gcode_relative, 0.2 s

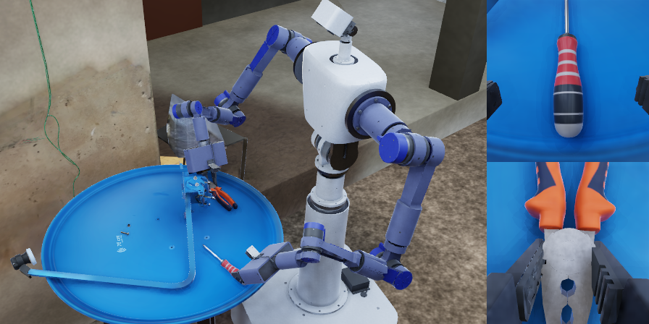R 427 -102 67, -2 49 -87, 95 28 14, 24. L 455 328 76, 39 -68 -62, -86 -50 1, 82. Camera 875 1474 1288, -28 -78 -56, -94 34 0

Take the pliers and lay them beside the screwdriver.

T1 G91 G1 X-0.3 Y-0.3 Z-0.2 A-0.1 B-0.2 C0.3 S0.0
T2 G91 G1 X-0.3 Y-0.8 Z1.4 A0.1 B0.0 C-0.1 S81.8
